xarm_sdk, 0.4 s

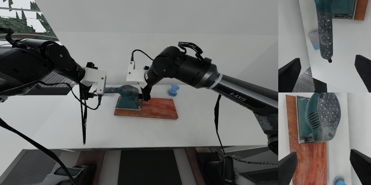R 326 31 245, 44 25 -86, 90 -7 44, 91. L 330 265 260, 49 0 -87, -87 2 -49, 91. Camera 32 55 526, 68 -3 -73, -2 -100 2
right.set_servo_cartesian([326.0, 30.7, 244.7, 152.9, -14.6, 93.0])
right.set_gripper_position(844)
left.set_servo_cartesian([329.6, 265.2, 259.9, -150.9, 0.8, -90.9])
left.set_gripper_position(846)

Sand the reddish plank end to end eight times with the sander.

finish()
